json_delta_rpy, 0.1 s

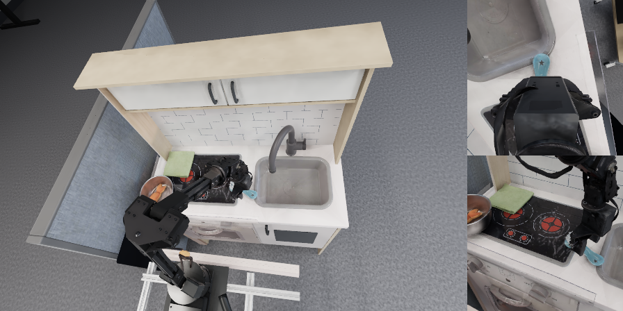R 277 -101 49, -2 1 -100, -95 31 2, 41. Camera 9 -250 746, 47 24 -85, 14 -97 -19

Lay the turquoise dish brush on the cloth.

{"arm": {"position": {"x": -1.6, "y": 1.1, "z": -1.0}, "rotation": {"roll": 0.0, "pitch": 0.2, "yaw": 0.0}, "grip": 0.78}}
